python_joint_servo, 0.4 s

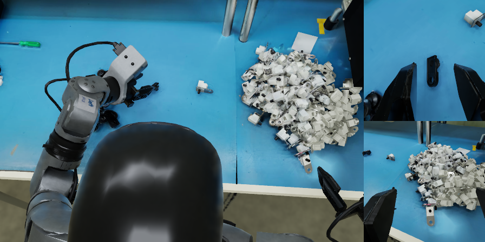R joints 16 -16 -70 -40 22 46 79, 171 -280 144, 89 37 -28, 38 -93 -1, 80. L joints -40 32 -10 -17 1 72 -46, 356 90 58, 56 -51 -65, -70 -71 -5, 37. Camera -7 -15 705, 39 3 -92, 7 -100 0
right.servo_j([0.275, -0.287, -1.218, -0.693, 0.390, 0.811, 1.378])
right.gripper.move(0.080)
left.servo_j([-0.697, 0.554, -0.167, -0.290, 0.019, 1.257, -0.797])
left.gripper.move(0.037)

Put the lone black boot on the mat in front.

left.servo_j([-0.659, 0.472, -0.193, -0.129, 0.053, 1.053, -0.721])
